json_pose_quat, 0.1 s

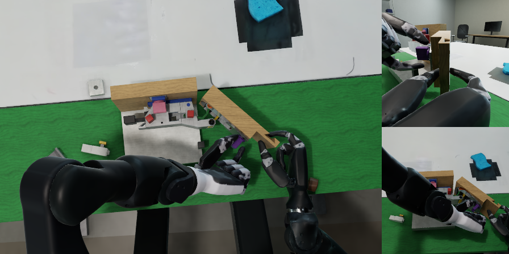R 420 -139 93, 65 76 4, 76 -65 1, 14, tips 6 100 171, 8 134 185, -6 94 121, -25 98 124, -43 98 120. L 411 -79 116, 81 -53 -23, -46 -36 -81, 40, tips 5 112 164, 5 175 168, 14 113 108, 34 116 106, 51 119 104. Camera 306 23 1218, 13 -1 -99, -5 -100 0
{"right": {"position": [0.420, -0.139, 0.093], "rotation": [0.301, -0.626, -0.294, -0.656], "gripper": 0.014, "thumb": [0.006, 0.100, 0.171], "index": [0.008, 0.134, 0.185], "middle": [-0.006, 0.094, 0.121], "ring": [-0.025, 0.098, 0.124], "little": [-0.043, 0.098, 0.120]}, "left": {"position": [0.411, -0.079, 0.116], "rotation": [0.123, -0.557, 0.551, -0.609], "gripper": 0.040, "thumb": [0.005, 0.112, 0.164], "index": [0.005, 0.175, 0.168], "middle": [0.014, 0.113, 0.108], "ring": [0.034, 0.116, 0.106], "little": [0.051, 0.119, 0.104]}}

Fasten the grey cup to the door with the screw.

{"right": {"gripper": 0.000, "index": [0.008, 0.133, 0.185]}, "left": {"position": [0.414, -0.076, 0.114], "rotation": [0.059, -0.605, 0.513, -0.606], "gripper": 0.047, "thumb": [0.005, 0.113, 0.164], "index": [0.005, 0.174, 0.168]}}
